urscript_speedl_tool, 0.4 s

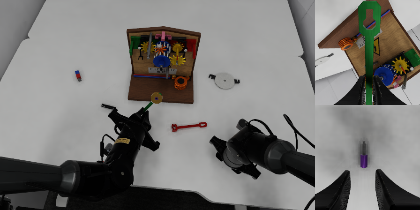R 211 651 189, 13 98 12, 72 -1 -70, 27. L -41 534 282, 21 43 88, -75 -51 43, 7. Camera 702, 0 87 50, 100 0 0

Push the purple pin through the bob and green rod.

speedl(in_tool([0.000, 0.000, 0.002, 0.00, 0.00, 0.00]), a=5) # right
rq_move(189) # right
speedl(in_tool([-0.001, 0.000, 0.000, 0.00, 0.00, 0.00]), a=5) # left
rq_move(255) # left
